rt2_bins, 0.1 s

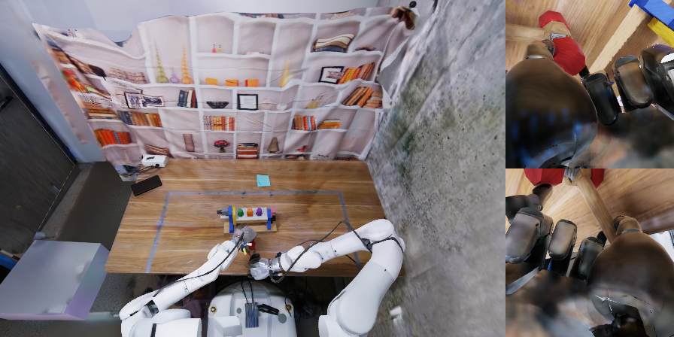R 323 -10 35, 25 6 -97, 20 -98 -1, 16, tips 45 -154 235, 46 -178 234, 36 -146 143, 59 -145 137, 72 -151 119. L 414 18 87, 1 -1 -100, 96 -27 1, 38, tips -45 150 225, -46 202 224, -21 159 126, 2 160 127, 18 171 111. Camera -65 37 1289, 62 -3 -78, -2 -100 2

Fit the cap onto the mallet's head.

0 128 128 128 128 128 128 255 128 128 128 128 128 128 128 128 128 128 128 128 128 128 128 128 128 128 128 128 128 255 128 128 128 128 128 128 128 128 128 128 128 128 128 128 128
